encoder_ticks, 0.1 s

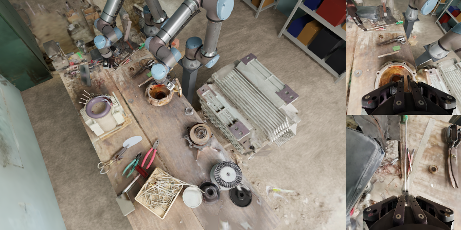R joints 92 -69 112 -126 -91 -7, 500 -103 25, -11 -2 -99, -17 99 0, 3. L joints 94 -89 111 -94 -106 -61, 380 335 172, -29 -29 -91, -90 40 16, 12. Camera 883 993 1314, -31 -33 -89, -74 67 1
3093,1264,3327,612,1015,1970,3,3114,1041,3312,984,842,1357,12

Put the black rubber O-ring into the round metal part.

3094,1274,3318,620,1013,1971,0,3114,1041,3312,984,842,1357,12
